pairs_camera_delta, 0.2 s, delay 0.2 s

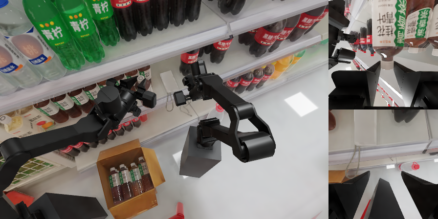R 127 -57 787, -12 12 99, 95 -26 14, 74. L -88 -112 611, 40 -73 55, -92 -34 21, 25. Camera 1083, -1 -50 -86

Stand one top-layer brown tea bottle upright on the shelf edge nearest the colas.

R: position x=+0 y=+0 z=+0 grip=-1 | L: position x=+15 y=-50 z=+44 rotation rx=+1.5 ry=-0.4 rz=-3.6 grip=-5
